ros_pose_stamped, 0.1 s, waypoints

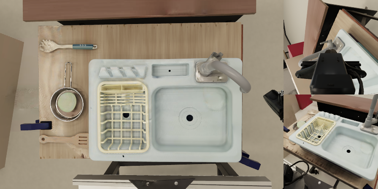R 315 -236 222, 64 36 -68, -59 -33 -73, 0. Camera 347 -15 788, -3 7 -100, -5 -100 -7
pose: {position: {x: 0.3148, y: -0.2359, z: 0.2218}, orientation: {x: -0.791, y: 0.463, z: -0.201, w: 0.346}}
gripper: {position: 0.0000}

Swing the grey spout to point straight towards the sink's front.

pose: {position: {x: 0.3452, y: -0.2101, z: 0.2240}, orientation: {x: -0.792, y: 0.460, z: -0.201, w: 0.347}}
